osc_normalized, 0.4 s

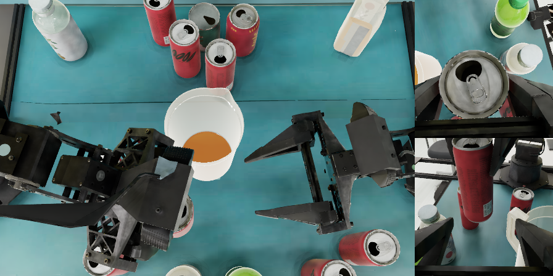R -73 -55 276, -17 96 -21, 99 17 1, 64. L -110 53 289, -15 -53 -84, -97 25 1, 55. Camera -165 6 807, 28 1 -96, 0 -100 -1

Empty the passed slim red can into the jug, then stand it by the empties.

[0.000, 0.000, 0.000, 0.000, 0.000, 0.000, -1.00, 0.066, -0.152, 0.020, 0.003, -0.004, 0.056, -0.33]
